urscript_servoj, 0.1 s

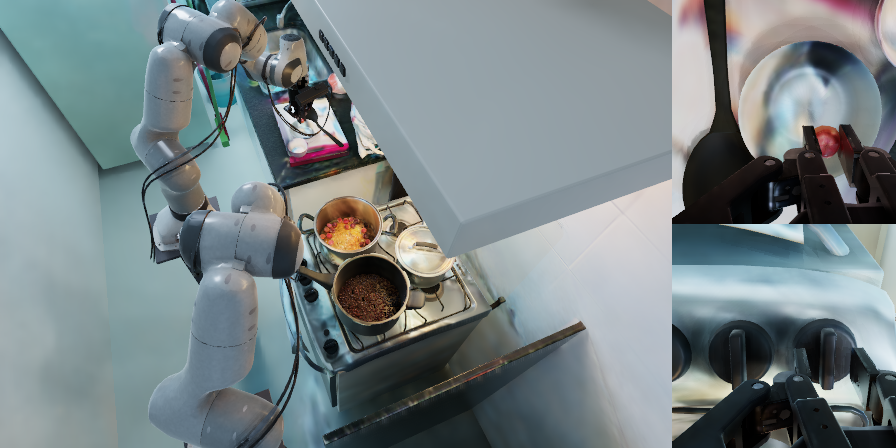R joints 53 39 12 -117 -54 152 113, 266 178 11, 29 0 -96, 0 100 0, 30. L joints 21 25 13 -122 -14 145 -63, 472 669 103, 1 -3 -100, -95 -31 0, 17. Camera 172 -550 1223, 19 52 -83, 94 -35 -1
servoj([0.9249, 0.6729, 0.2097, -2.0415, -0.9484, 2.6534, 1.9644]) # right
rq_move(167) # right
servoj([0.3617, 0.4302, 0.2337, -2.1358, -0.2378, 2.5325, -1.0930]) # left
rq_move(204) # left

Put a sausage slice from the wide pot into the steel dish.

servoj([0.9316, 0.6963, 0.1973, -2.0248, -0.9616, 2.6644, 1.9743]) # right
servoj([0.3872, 0.4993, 0.2039, -2.1122, -0.2854, 2.5762, -1.0544]) # left
